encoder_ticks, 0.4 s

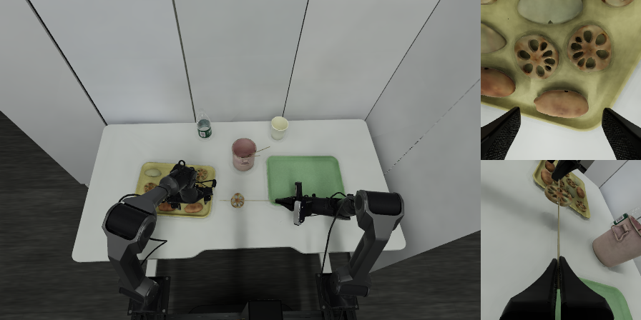R joints -5 115 -32 -81 -64 -27, 293 -135 67, 31 87 -39, 80 -2 59, 1. L joints -23 105 -62 2 52 -36, 295 183 50, -2 1 -100, 22 -98 -1, 88. Camera -96 30 1034, 50 -2 -86, -2 -100 2
1986,3352,1683,1124,1319,1741,1,1784,3247,1346,2067,2636,1635,88

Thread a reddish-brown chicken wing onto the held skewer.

1986,3352,1683,1124,1319,1741,0,1780,3275,1375,2069,2581,1659,90
